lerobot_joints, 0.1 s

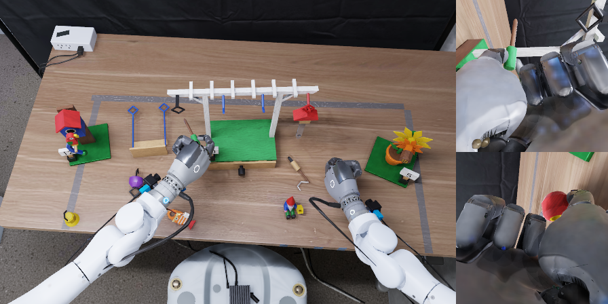R joints -70 -68 -32 -116 -109 -16 18, 507 -298 62, 67 -55 -50, -72 -64 -27, 41, tips -49 -141 236, -47 -191 237, -20 -146 137, 1 -146 132, 19 -154 122. L joints 66 56 31 -121 121 13 -3, 523 140 161, 88 21 -43, 43 -75 50, 12, tips -30 158 229, -31 180 231, -8 146 136, 12 148 130, 31 153 121. Camera 26 25 1133, 43 2 -90, 5 -100 0
{"right_j1.pos": -69.6, "right_j2.pos": -68.3, "right_j3.pos": -31.6, "right_j4.pos": -116.4, "right_j5.pos": -109.5, "right_j6.pos": -16.3, "right_j7.pos": 17.9, "right_grip.pos": 43, "right_thumb_x.pos": -48.8, "right_thumb_y.pos": -141.1, "right_thumb_z.pos": 236.4, "right_index_x.pos": -46.7, "right_index_y.pos": -191.3, "right_index_z.pos": 236.9, "right_middle_x.pos": -20.3, "right_middle_y.pos": -145.7, "right_middle_z.pos": 137.1, "right_ring_x.pos": 0.6, "right_ring_y.pos": -146.2, "right_ring_z.pos": 131.6, "right_little_x.pos": 19.5, "right_little_y.pos": -153.7, "right_little_z.pos": 122.0, "left_j1.pos": 65.8, "left_j2.pos": 55.9, "left_j3.pos": 30.6, "left_j4.pos": -121.5, "left_j5.pos": 120.6, "left_j6.pos": 12.5, "left_j7.pos": -3.0, "left_grip.pos": 13, "left_thumb_x.pos": -30.4, "left_thumb_y.pos": 158.4, "left_thumb_z.pos": 228.7, "left_index_x.pos": -30.9, "left_index_y.pos": 180.1, "left_index_z.pos": 230.7, "left_middle_x.pos": -7.8, "left_middle_y.pos": 146.1, "left_middle_z.pos": 136.2, "left_ring_x.pos": 12.4, "left_ring_y.pos": 147.9, "left_ring_z.pos": 130.5, "left_little_x.pos": 31.0, "left_little_y.pos": 153.5, "left_little_z.pos": 120.7}

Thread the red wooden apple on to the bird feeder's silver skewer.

{"right_j1.pos": -69.9, "right_j2.pos": -67.0, "right_j3.pos": -31.2, "right_j4.pos": -115.9, "right_j5.pos": -111.9, "right_j6.pos": -15.5, "right_j7.pos": 18.5, "right_grip.pos": 0, "right_thumb_x.pos": -48.8, "right_thumb_y.pos": -141.0, "right_thumb_z.pos": 236.5, "right_index_x.pos": -46.7, "right_index_y.pos": -191.3, "right_index_z.pos": 236.9, "right_middle_x.pos": -20.3, "right_middle_y.pos": -145.7, "right_middle_z.pos": 137.1, "right_ring_x.pos": 0.6, "right_ring_y.pos": -146.2, "right_ring_z.pos": 131.6, "right_little_x.pos": 19.5, "right_little_y.pos": -153.7, "right_little_z.pos": 122.0, "left_j1.pos": 65.8, "left_j2.pos": 55.9, "left_j3.pos": 30.6, "left_j4.pos": -121.5, "left_j5.pos": 120.6, "left_j6.pos": 12.5, "left_j7.pos": -3.0, "left_grip.pos": 0, "left_thumb_x.pos": -30.6, "left_thumb_y.pos": 158.1, "left_thumb_z.pos": 228.9, "left_index_x.pos": -30.9, "left_index_y.pos": 180.0, "left_index_z.pos": 230.6, "left_middle_x.pos": -7.9, "left_middle_y.pos": 146.2, "left_middle_z.pos": 136.1, "left_ring_x.pos": 12.5, "left_ring_y.pos": 147.8, "left_ring_z.pos": 130.6, "left_little_x.pos": 31.0, "left_little_y.pos": 153.5, "left_little_z.pos": 120.7}
